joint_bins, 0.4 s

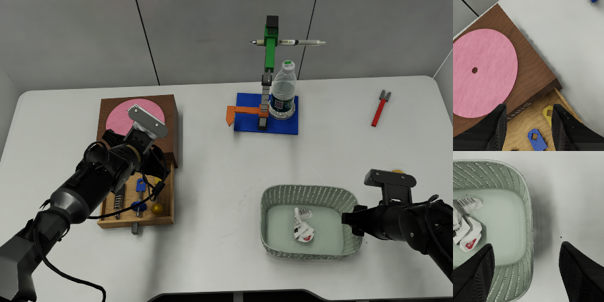R joints 12 73 -39 -2 42 20, 252 -256 134, 33 7 -94, -11 -99 -11, 48. L joints -18 93 -63 18 28 5, 411 184 173, 60 -9 -80, -51 -80 -30, 32. Camera 11 6 880, 48 2 -88, -2 -100 -3

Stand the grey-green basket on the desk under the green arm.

128 128 128 127 128 129 124 142 142 115 110 164 115 84
